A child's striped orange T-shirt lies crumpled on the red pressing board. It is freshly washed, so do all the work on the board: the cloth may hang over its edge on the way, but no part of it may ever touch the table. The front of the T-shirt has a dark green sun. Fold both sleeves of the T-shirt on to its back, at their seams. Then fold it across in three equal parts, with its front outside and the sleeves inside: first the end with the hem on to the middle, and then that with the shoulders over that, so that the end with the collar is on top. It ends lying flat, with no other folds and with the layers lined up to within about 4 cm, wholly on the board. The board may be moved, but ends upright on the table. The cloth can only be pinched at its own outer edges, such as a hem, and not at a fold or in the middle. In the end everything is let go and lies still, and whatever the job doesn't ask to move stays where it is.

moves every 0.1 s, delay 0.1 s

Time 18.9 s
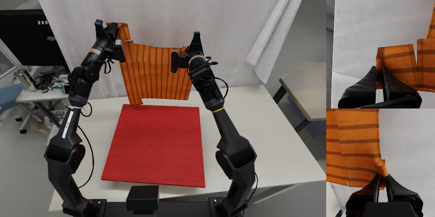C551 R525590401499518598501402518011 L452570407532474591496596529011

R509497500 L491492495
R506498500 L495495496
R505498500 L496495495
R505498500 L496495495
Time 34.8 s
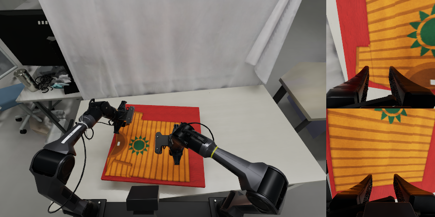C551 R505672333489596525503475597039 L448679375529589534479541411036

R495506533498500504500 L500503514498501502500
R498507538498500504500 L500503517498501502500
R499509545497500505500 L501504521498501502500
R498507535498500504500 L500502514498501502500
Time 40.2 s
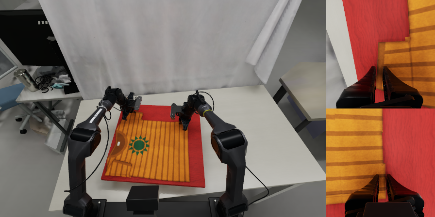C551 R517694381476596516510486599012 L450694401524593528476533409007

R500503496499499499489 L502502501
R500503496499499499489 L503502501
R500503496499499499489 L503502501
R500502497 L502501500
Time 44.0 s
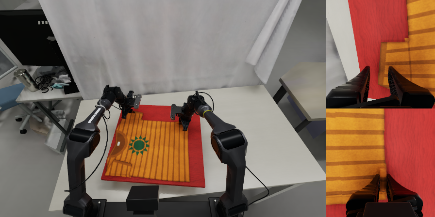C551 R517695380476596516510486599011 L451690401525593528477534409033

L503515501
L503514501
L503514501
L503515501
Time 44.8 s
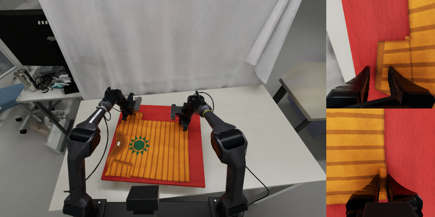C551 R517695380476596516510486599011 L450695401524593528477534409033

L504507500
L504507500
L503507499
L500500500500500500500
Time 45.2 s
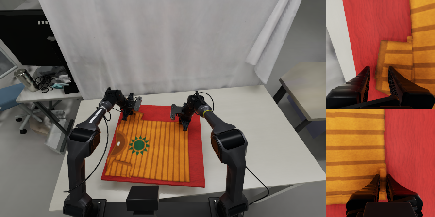C551 R517695380476596516510486599011 L451695401525592530477535409033

L500500500
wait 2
L500498499
L500496499498500500500
L502498501
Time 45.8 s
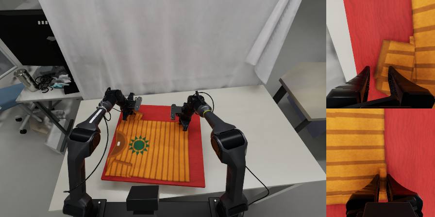C551 R517695380476596516510486599011 L451695402525592530477536410033

L504499503
L503501502499500500495
L502502500499500500495
L501503498499500500488
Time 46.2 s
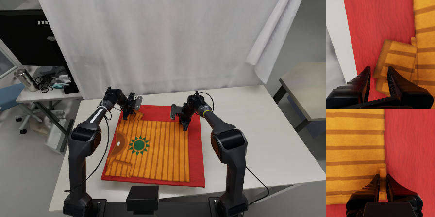C551 R517695380476596516510486599011 L451695402525592529477535409030

L501503496499500500490
L500504495500500501490
L500503496500500501494
L501502497500500500484
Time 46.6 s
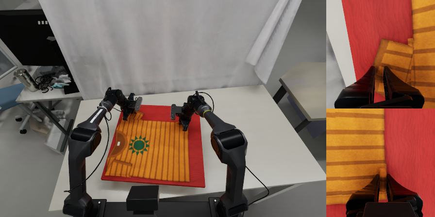C551 R517695380476596516510486599011 L451696401525593528477534409014

L501502498500500500487
hold
hold
hold
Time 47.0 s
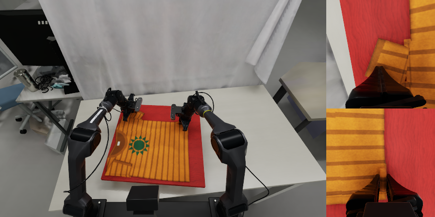C551 R517695380476596516510486599011 L451696401525593528477534409000

hold
hold
hold
hold
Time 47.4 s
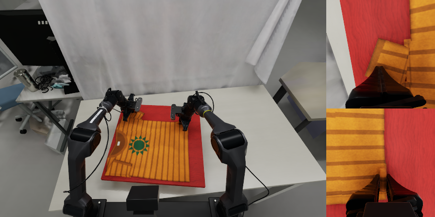C551 R517695380476596516510486599011 L451696401525593528477534409000

hold
L500491499500501501514
L500483498500501501510
L499477496500500500529
L497473496500500500523
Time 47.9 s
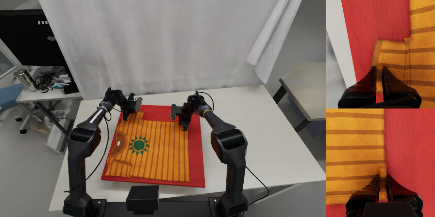C551 R517695380476596516510486599011 L452695400525593527476533409023

L496475499501499500511
L496479502
L496485503
L496488503
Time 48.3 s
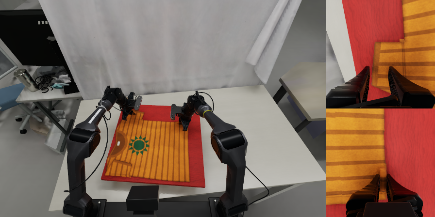C551 R517695380476596516510486599011 L451691399525593526476532409034

L496488503
L496489503
L496490503
L497493502
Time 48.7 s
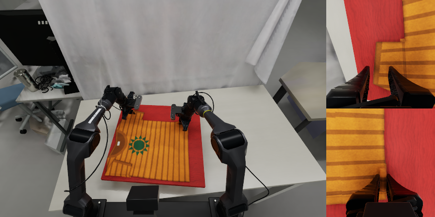C551 R517695380476596516510486599011 L451690399525593527476533409034

L498496501
L498499500
hold
hold
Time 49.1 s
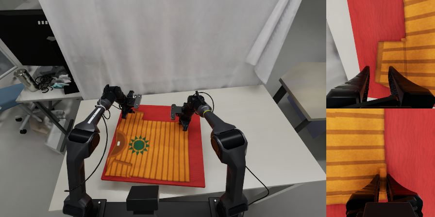C551 R517695380476596516510486599011 L451688400525593528476534409034

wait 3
L503505506
L505509511
L506511513
L505512509
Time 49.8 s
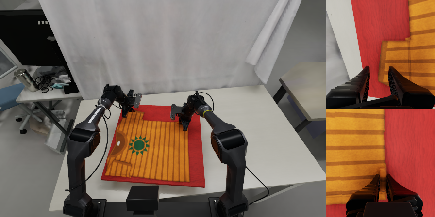C551 R517695380476596516510486599011 L451688402525592529477535409034

L504513505
L503513503
L503514502
L502512502500501500494
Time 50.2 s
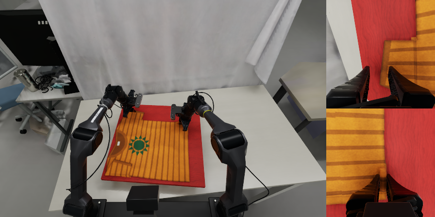C551 R517695380476596516510486599011 L452691404524593528477534409034

L502511502500501500494
L502511500500501500487
L502511498500501500490
L502511497500501500491
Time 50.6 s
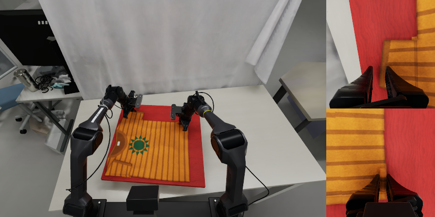C551 R517695380476596516510486599011 L451694403524593527477533408019

L502507498501501500494
L503502500501501499484
L503500501502501499486
L504501501501501499489
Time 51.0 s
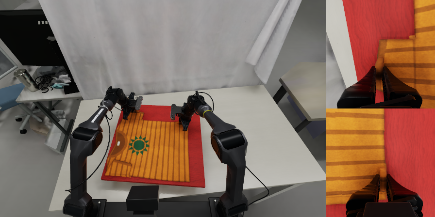C551 R517695380476596516510486599011 L451695402524593527477533408012

L504501501501501499489
L504501501501501499489
L503501501
L502501501
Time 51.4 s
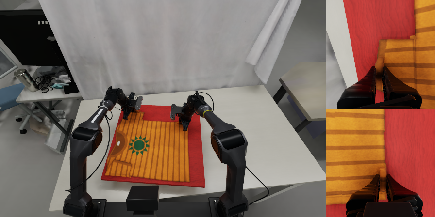C551 R517695380476596516510486599011 L451695403524593528476533409012

hold
hold
R500495500501500500490 L501488498503500501490
R501489501503500500490 L501476496507500502490
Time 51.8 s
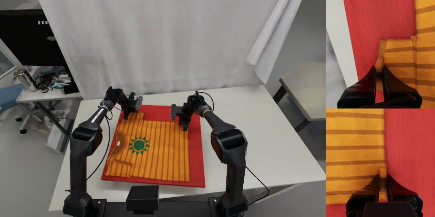C551 R517695380476596516510486599011 L452695403525593528476534409012

R501485501504500500490 L500465494510500503490
R501481502505500500490 L500460495511500504490
R501474504507500500490 L499456493512499504490
R501469504508500500490 L498453490513498504490
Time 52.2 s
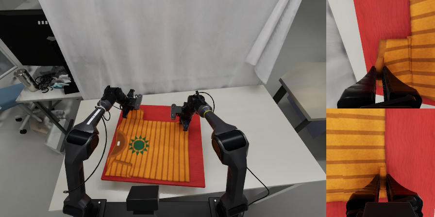C551 R518693380477596518509484598011 L452684401523590537475542413012

R503461505511500500490 L497445487514497504490
R504455507512501500490 L496438485516496503490
R509446509515501500490 L494433487518496502490
R513439512518501500490 L491431490519496501490
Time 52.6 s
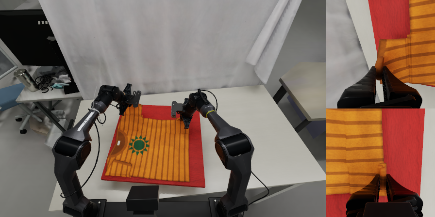C551 R519683380477594525507476597011 L451666396519584551475555420012

R516433514521500500490 L490430496520497500490
R520429517522500499490 L490430501521498500490
R521427520524501499490 L492429506523498499490
R521426521524501499490 L495426510525499498490
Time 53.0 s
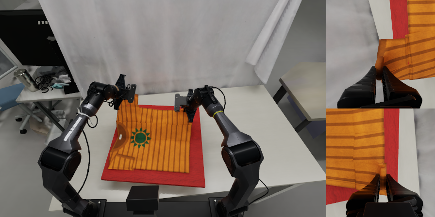C551 R522665383478588542507459591011 L449645395517571568476570433012

R517425521525500499490 L499425512526500498490
R514424522526500499490 L502426513527500498490
R512426522526500499490 L504431512527500498490
R512428521525501499490 L504434512527499498490
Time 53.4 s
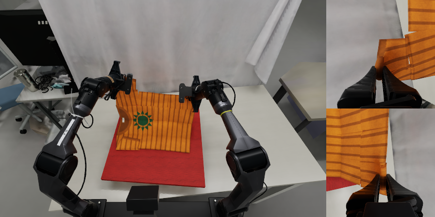C551 R526645389479577560505439579011 L449624399519551584478586453012

R512430520525501499490 L505436512527499497490
R512431519524501499490 L505436512528498497490
R511433518524501499490 L505439512528498496490
R511434516523501499490 L505442512527498495490
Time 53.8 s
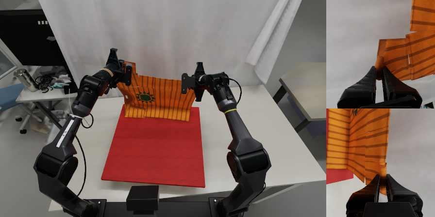C551 R529625395479561577503422562011 L451603403518521596481597483012

R510438515522501499490 L505446512526499495490
R510440515522501499490 L506448512526499495490
R509440514522501500490 L506446510526499495490
R509439512522501500490 L506443507526498495490
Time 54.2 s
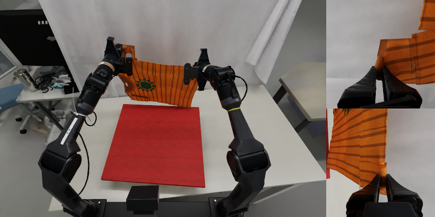C551 R530611398479546586502412548011 L452589408517497599485599506012

R508437509523501500490 L504442500526498497490
R507436506523501500490 L502441494526497498490
R507453504517502500490 L502459493518498499490
R506470503511502501490 L502477494510499499490
